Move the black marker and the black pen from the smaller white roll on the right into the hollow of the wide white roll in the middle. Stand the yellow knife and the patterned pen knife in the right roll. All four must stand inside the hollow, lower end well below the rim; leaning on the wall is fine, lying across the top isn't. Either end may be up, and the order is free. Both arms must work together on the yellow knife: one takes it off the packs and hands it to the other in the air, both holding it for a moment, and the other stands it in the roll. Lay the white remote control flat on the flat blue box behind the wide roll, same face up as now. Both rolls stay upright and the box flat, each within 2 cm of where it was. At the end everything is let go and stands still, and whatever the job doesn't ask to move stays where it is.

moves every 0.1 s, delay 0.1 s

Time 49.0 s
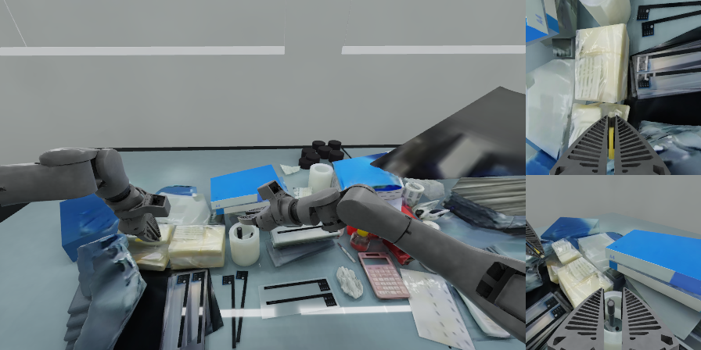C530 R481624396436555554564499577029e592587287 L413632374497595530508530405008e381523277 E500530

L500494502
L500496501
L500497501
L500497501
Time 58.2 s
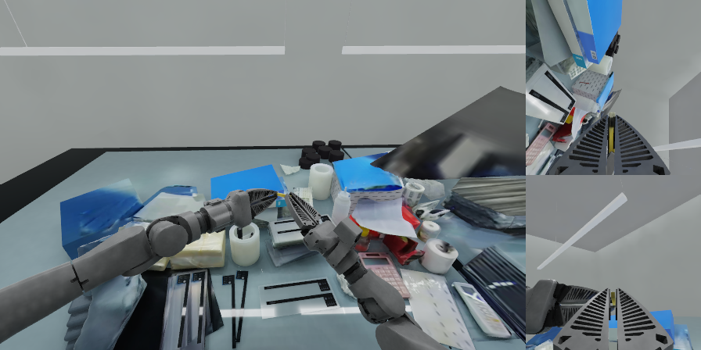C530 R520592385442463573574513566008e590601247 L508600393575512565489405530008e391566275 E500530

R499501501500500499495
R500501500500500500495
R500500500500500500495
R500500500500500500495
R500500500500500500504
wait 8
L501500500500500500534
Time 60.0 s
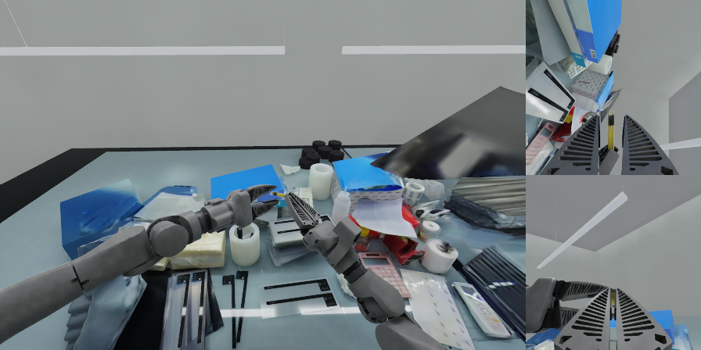C530 R520592385442463573574513566006e590601247 L508599393575512565489405530040e391566275 E500530

L498501502
L498501501
R514504499496502498500 L487499492
R528507498492504497500 L477496482
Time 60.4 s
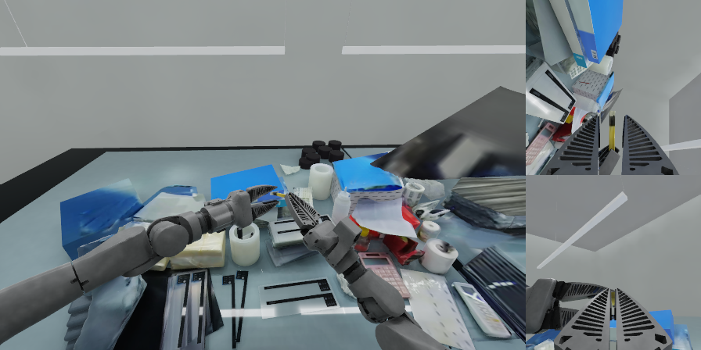C530 R520592385442464573575513565006e591600246 L507599393575512565488406531041e390565274 E500530

R535511496489506496500 L474496475502501500500
R534514495489506496500 L474497474503502500500e486482475
R533514494489505496500 L473496475504502499500e488485475
R534513495489505497500 L475500473504503499500
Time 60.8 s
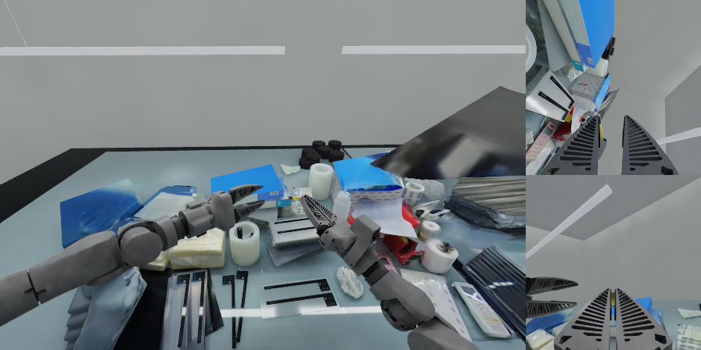C530 R533595385447477582580517557006e604593239 L496595386575508566487404526041e384557266 E500530

R533513494489505497500 L472501476505503499500
R533514494489505496500 L470497478507502499500e494487482
R519511495493503497500e513484488 L483501486504501500500e498501483
R518511495493503498500e512484489 L485507482501502499500
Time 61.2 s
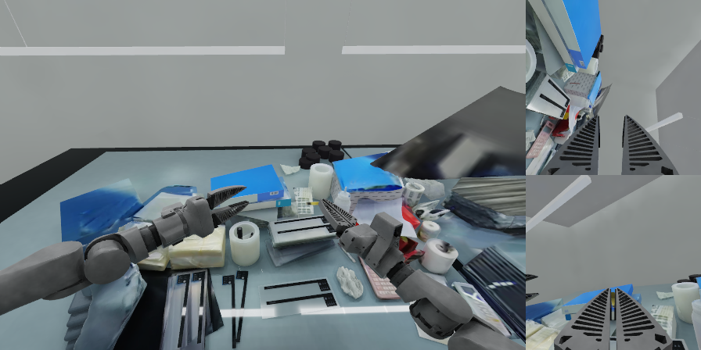C530 R547599385452490587585519549006e616583233 L484591378577501564486402517041e381550259 E500530

R527512495490505498500 L477496481505503498500
R519509495493503498500 L484499487504502500500e499504485
R517512493493502497500 L496504493e502516485
R528511496491505497500 L501506495
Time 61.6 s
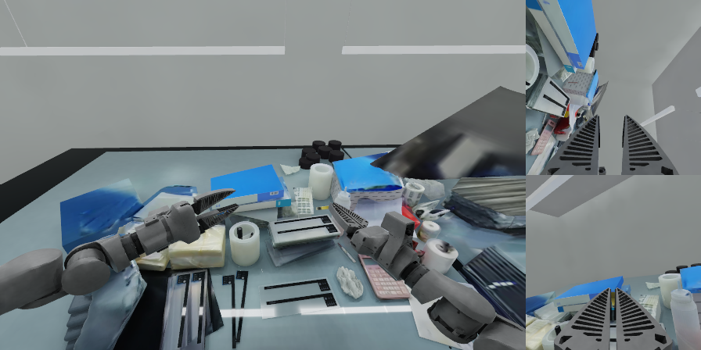C530 R555601384457500590588521542006e621575231 L478590374578497562486402512041e380550255 E500530

R531514494489505496500e515471491 L501503497
R530517492488505496500e510476487 L501501499
R531524489487505497500 L502501498e503512492
R530524489487505497500 L501500499e503514491
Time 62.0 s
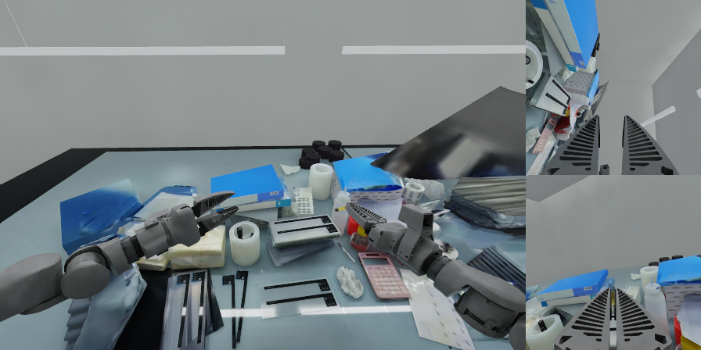C530 R569603385465513593592520533006e627565228 L478591373578497562486402513041e380552253 E500530

R530523489487505497500e499492482
R529523488487505497500e495501479
R533520490487507498500
R533517492488507497500
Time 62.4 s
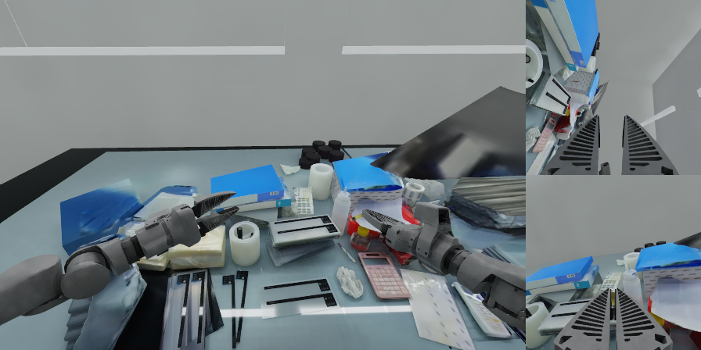C530 R583608383473529592596519522006e627560223 L478591373578497562485402513041e381555251 E500530

R531517492489506497500 Le502509494
R531516492489505497500e499500496 Le502508494
R532515493489505497500e499502499
R533510495489506498500
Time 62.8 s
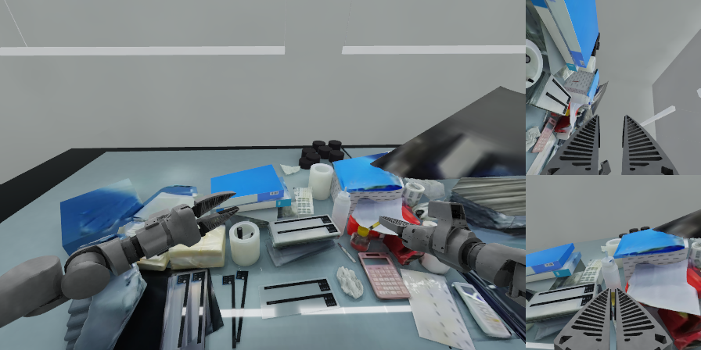C530 R596614381482544588598516512006e628558222 L478591373578497562485402513041e381557250 E500530

R534509497490507497500
R534511496490506496500
R533511495490505496500
R533512495489506497500e503500514
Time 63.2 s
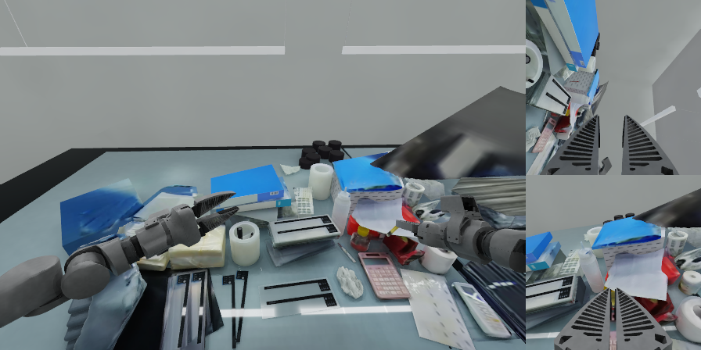C530 R611618380492557582599512501006e629557225 L478591373578497562486402513041e381557250 E500530

R533512495489506497500e503501516
R533505499491506496500
R519501501495503498500
R516502501495502499500
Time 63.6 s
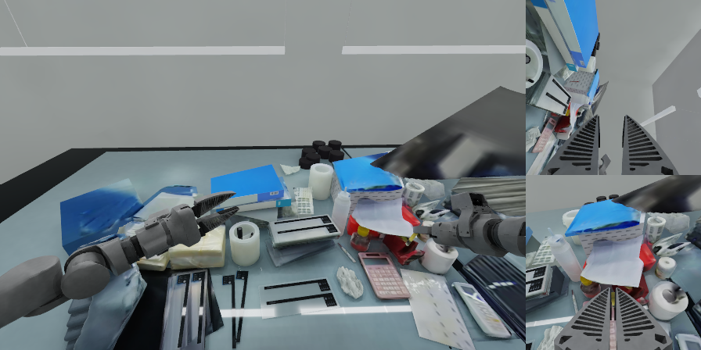C530 R624623378502568573599506492006e630556231 L478591373578497562486402513041e382557250 E500530

R519504499494503498500
R520502500495504497500e501503514
R510500501497502499500e499508508
R509496503498502500500
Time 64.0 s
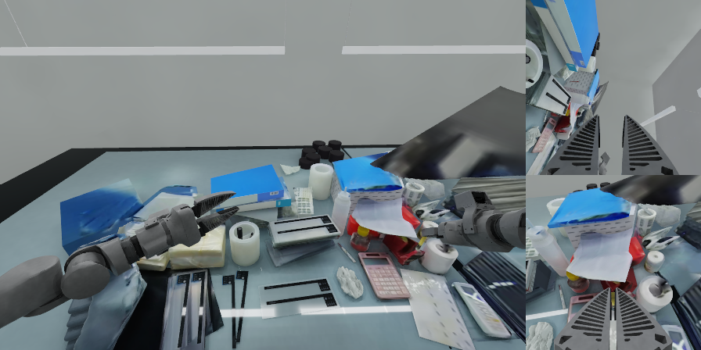C530 R631625377506574567599502488006e631555236 L478591373578497562486402513041e382557250 E500530

R510499501498502500500
R509502500497502500500
R507503499497502500500
R506501500e498507506
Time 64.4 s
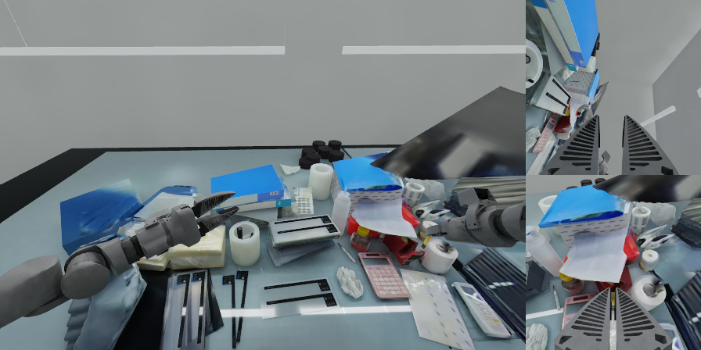C530 R635626377509576565599501485006e631555238 L478591373578497562486402513041e382557250 E500530

R504501499498501500500e497510505
R507496503
R506497503500501499500
R505501500499501499500
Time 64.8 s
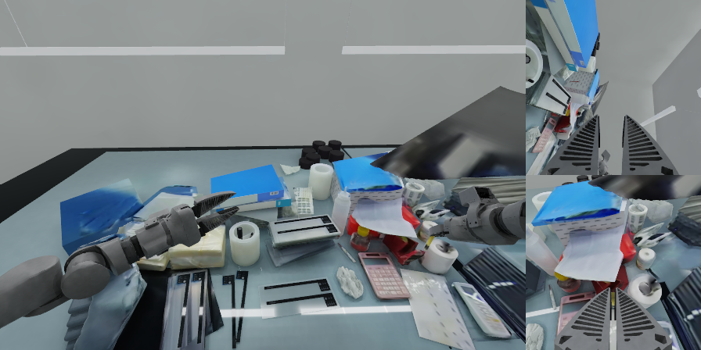C530 R637626377510577563599500484006e631557240 L478591373578497562486402513041e382557250 E500530

R504500500
R501500499e498508504
R500501499e498508503
R500497502
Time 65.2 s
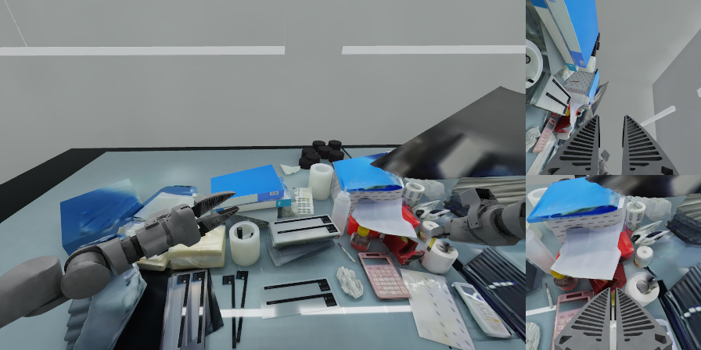C530 R639627377511578562599499484006e631557241 L478591373578497562486402513041e382557250 E500530

R500498502
hold
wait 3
R513501505500500502500
R526502509500500504500
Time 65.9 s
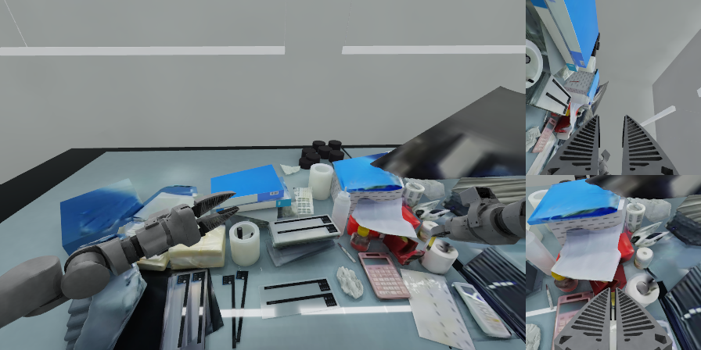C530 R639627377510578562599500484006e631558242 L478591373578497562486402513041e382557250 E500530

R534501511500501503500
R533500511501501503500e499504515
R533497514502500504500e498506517
R532494516502501505500
